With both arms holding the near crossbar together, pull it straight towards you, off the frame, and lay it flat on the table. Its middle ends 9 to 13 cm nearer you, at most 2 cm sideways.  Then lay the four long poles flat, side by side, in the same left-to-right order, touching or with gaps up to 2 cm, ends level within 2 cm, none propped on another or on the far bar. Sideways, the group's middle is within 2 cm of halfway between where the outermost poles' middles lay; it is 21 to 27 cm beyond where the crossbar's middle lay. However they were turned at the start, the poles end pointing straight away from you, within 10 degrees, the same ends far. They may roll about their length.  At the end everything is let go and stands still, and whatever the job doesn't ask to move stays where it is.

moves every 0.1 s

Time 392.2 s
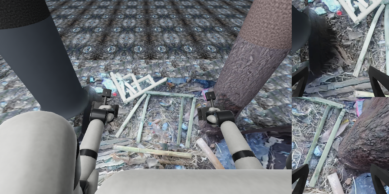C545 R585660378515569571597478502089e573603263 L441656379485566574598521501089e453603262

R500521500e500522500 L500522500e500522500
R500522500e500522500 L500522500e500522500
R500522500e500522500 L500521500e500522500
R500521500e500521500 L500522500e500521500
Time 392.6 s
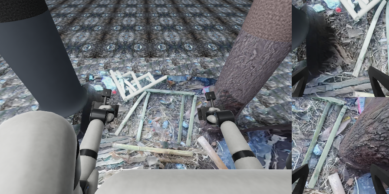C545 R585660378515569571597478502089e573603263 L441656379485566574598521501089e453603262

R500521500e500521500 L500522500e500521500
R500521500e500521500 L500521500e500521500
R500522500e500522500 L500521500e500522500
R500522500e500522500 L500522500e500522500
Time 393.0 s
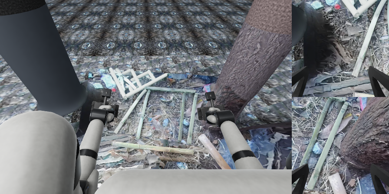C545 R585660378515569571597478502089e573603263 L441656379485566574598521501089e453603262

R500522500e500522500 L500522500e500522500
R500521500e500521500 L500522500e500521500
R500521500e500521500 L500522500e500521500
R500521500e500521500 L500521500e500521500
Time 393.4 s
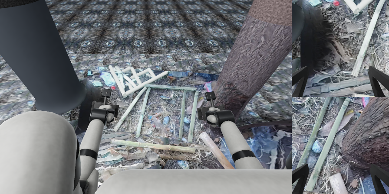C545 R585660378515569571597478501089e573603263 L441656379485566574598521501089e453603262

R500522500e500522500 L500521500e500522500
R500521500e500522500 L500521500e500522500
R500522500e500522500 L500522500e500522500
R500521500e500521500 L500522500e500521500
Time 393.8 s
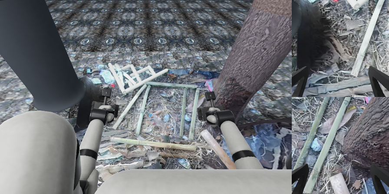C545 R585660378515569571597478501089e573603263 L441656379485566574598521501089e453603262

R500521500e500521500 L500521500e500521500
R500522500e500521500 L500521500e500521500
R500522500e500522500 L500522500e500522500
R500521500e500522500 L500522500e500522500
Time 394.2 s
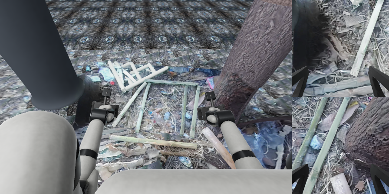C545 R585660378515569571597478501089e573603263 L441656379485566574598521501089e453603262

R499522500e500522500 L500522500e500522500
R499522500e500521500 L500522500e500522500
R500521500e500521500 L500521500e500521500
R500521500e500521500 L500521500e500521500
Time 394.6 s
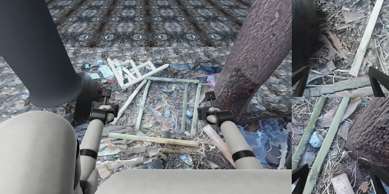C545 R585660378515569571597478501089e573603263 L441656379485566574598521501089e453603262

R500521500e500522500 L500521500e500522500
R500521500e500522500 L500522500e500522500
R500522500e500522500 L500522500e500522500
R500515500e500515500 L500516500e500515500
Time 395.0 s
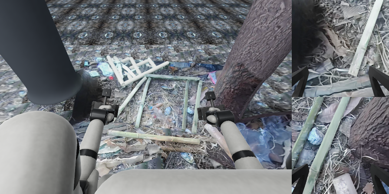C545 R585660378515569571597478501089e573602263 L441656379485566574598521501089e453603262

R500509500e500509500 L500510500e500509500
R500505500e500505500 L500505500e500505500
R500504501e500505500 L500504500e500505500
R500504500e500505500 L500503500e499505500
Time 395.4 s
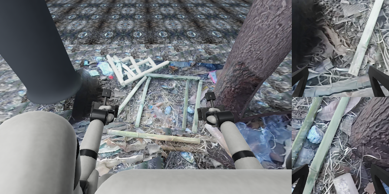C545 R585661378515569571597478501089e573603263 L441657379485566574598522501089e453603262

R499504500e501506500 L501503501e499506500
R499503501e501507500 L501504501e499507500
R500503501e500507500 L500505500e500507500
R500503501e500505500 L501504500e500505500
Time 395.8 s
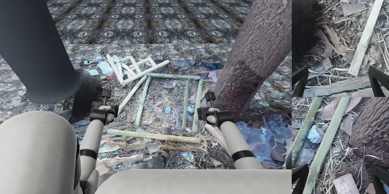C545 R585660378515569571597478501089e573603263 L441657379485566574598522501089e453603262

R500504500e501505500 L501503500e499505500
R500504500e501506500 L501503501e499506500
R500504500e501507499 L501504500e499507500
R500504501e501506500 L500505500e500506500
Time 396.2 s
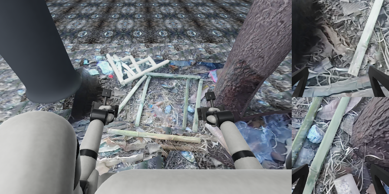C545 R585660378515568571597478501089e573603263 L441657379485566574598522501089e453603262

R500504500e500504500 L501503500e500505500
R500503500e500505500 L500503500e500505500
R500504500e501505500 L501504500e499505500
R500503500e501505500 L501502501e499505500
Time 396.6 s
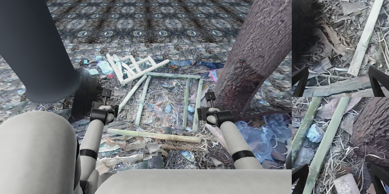C545 R585660378515569571597478501089e573603263 L441657379485566574598522501089e453603262

R500503500e501504499 L500503500e500504500
Re500502500 Le500502500
Re500501500 Le500501500
Re500501500 Le500501500
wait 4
R497501498498500500500 L502501498498500500500
R494501495496500501500 L503501497496500499500
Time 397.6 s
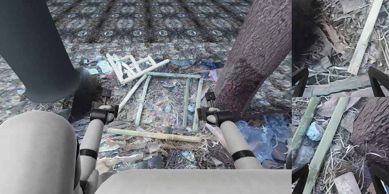C545 R585660377515570570597478501089e573603263 L441657378485567572598522501089e452603262

R488501492493497502500 L507500494492503499500
R481501489490495503500 L511500492489506498500
R476502484486491503500 L514498491486511498500
R475499483484489503500 L513499488483514499500
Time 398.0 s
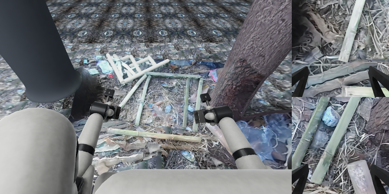C545 R576662371507582557598483513089e575601264 L446658374494580559598517486089e448600265

R473497482482486502500 L514498486482517501500
R471498481481483501500 L513497486481519503500
R470498480481481499500 L513498485480522505500
R472498479481480497500 L510498484480523507500
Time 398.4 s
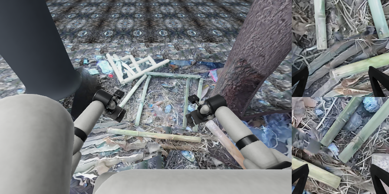C545 R562661362494595532590491542089e582593272 L456658366506594533588511453089e438588274

R474501478481478495469 L508500484483524509468
R476502479483477494469 L507500487485526510468
R480501484487476493483 L507502489488527510483
R483501487490476492500 L507501493491528509500
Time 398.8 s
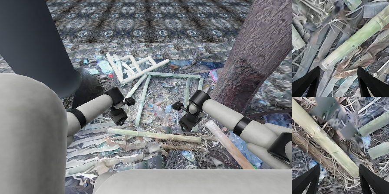C545 R550664350496600505570499572057e585581284 L461661358502600509561506421056e435574284

R485502492494476494500 L506503495495528507500
R485503495497476496500 L506506495497528505500
R487503498500476498500 L503509496499527503500
R492505500501478500500 L499511496500525502500
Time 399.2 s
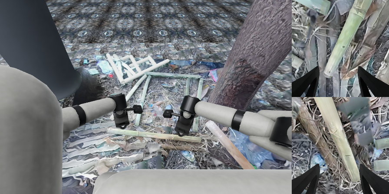C545 R543665346499600500541501591057e584572289 L466663356499600506525506403056e435567287

R499506502501480500500 L495510499500522501500
R506507503501482499500 L495510499499521501500
R507507502500485499500 L494508500500517501500
R505506502500488499500 L496507500500514500500
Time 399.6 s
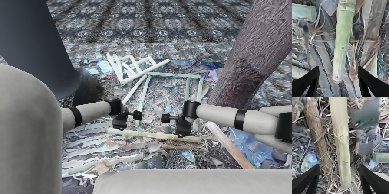C545 R542668347499600500518500598057e584569290 L465667356501600507498507400056e434566287

R504504502500491499500 L496506499499510500500
R503503502500494500500 L496505498499507501500
R503502502500497500500 L497503499500504501500
R504502501 L498502499
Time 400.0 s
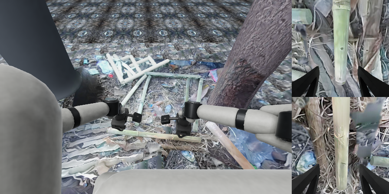C545 R542668347499600500511500599057e584568291 L465668356501600506490506401056e434565287

R504502500 L497502500
R503502500 L498502499
R503502500 L498502499
R503501500 L498501499
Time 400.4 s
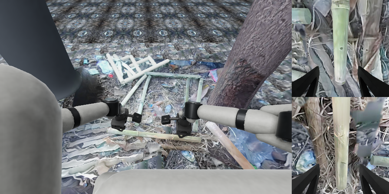C545 R543669347500600500511500599057e584568291 L465668355501600506489506401056e434565287

hold
hold
hold
hold
R499506501 L500506501
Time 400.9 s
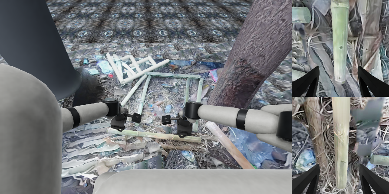C545 R544669347500600500511500599057e584568291 L464668355500600506489506401056e434566287

R499512501 L500512501
R499522501 L502522501
R493529499 L508529502499499498500
R493532500501500501500 L508532500
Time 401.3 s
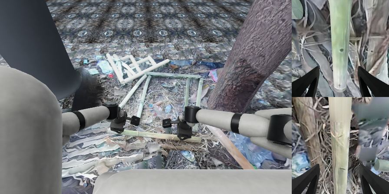C545 R545677347501600500510500599057e580572291 L462677356499600505490505401056e439570288

R494531501 L508532500
R494525500 L509525500
R493518499 L509518499
R494508501501500501460 L507508501501500499460
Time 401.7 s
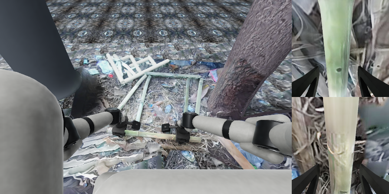C545 R545686347501600500510500600050e575577290 L463686356500600504489504401049e445576289

R495502502501500501460 L505503502501500499460
R497500502501500501460 L504500502501500499460
R497500502500500501471 L504500502501500499471
R497500502500500501471 L503500501501500499471
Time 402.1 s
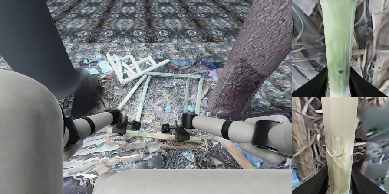C545 R545686347501600500510500600030e575577290 L463686356500600505489505401030e445576289

R497501502501500501471 L503501501500499499471
R497498500 L503498499
R497495498 L503495497
R498491491500498500490 L503491486500498500490
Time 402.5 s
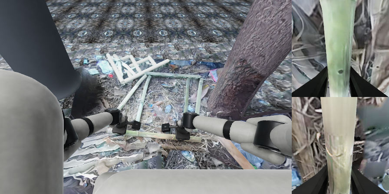C545 R545685347501600501509499600030e577577290 L463685354500600505491505401030e443575287

R499489483500497500490 L501490475500497500490
R499491478500496500490 L502492466500496500490
R499493475500496501490 L501494461501495500490
R499498470499495501490 L502497457500495500490
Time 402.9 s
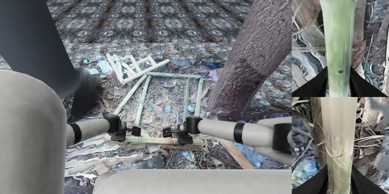C545 R546682339501600502503498600030e584574287 L463681341499600506497506400030e433572281

R498500468498495501490 L501501455499495500490
R498502474499496500490 L501503461500496500490
R498503478499497501490 L501505467500496500490
R497506486 L501508479
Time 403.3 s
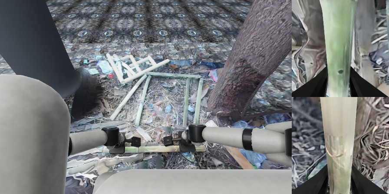C545 R546683330501600502497498600030e588573284 L464682327499600505503505400030e427572275

R498508492 L502510489
R496508495 L500508496
R495506498 L502506500
R495503500 L502503502
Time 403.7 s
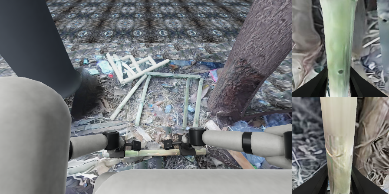C545 R546686327501600501496500600030e588575283 L464685324499600504504504400030e428573274

R495500501 L502501503
R496500501 L502500503
R496500501 L502500503
R496500501 L502500502
